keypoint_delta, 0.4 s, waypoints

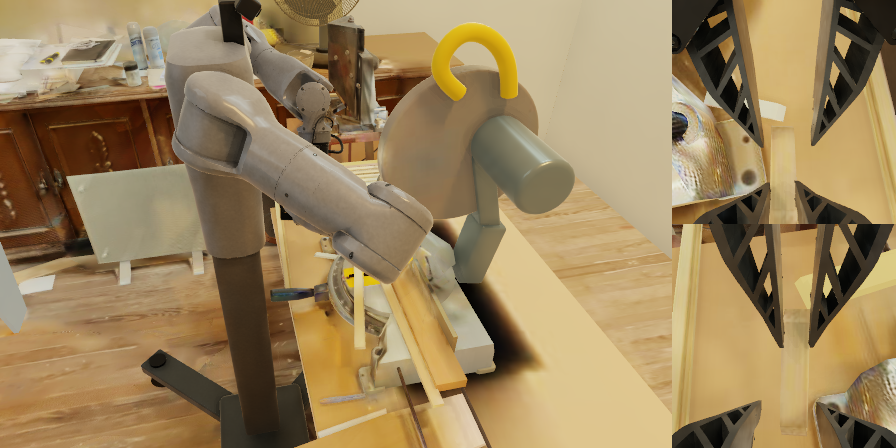R -56 704 968, -2 72 69, 100 0 3, 22. L -54 687 1006, 1 92 -38, -100 0 -1, 10. Camera 793, 0 59 81, 100 0 0

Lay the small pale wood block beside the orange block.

R500500500496501499505501500 L499497503510500501491500500
